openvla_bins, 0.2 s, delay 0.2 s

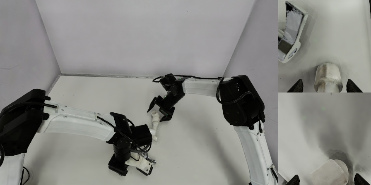R 81 115 843, -50 63 60, 79 62 1, 76. L -57 286 649, -1 74 67, -39 62 -68, 61. Camera 682, 2 -75 -66

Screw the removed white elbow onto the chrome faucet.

131 121 117 130 127 125 210 128 128 128 128 128 128 165
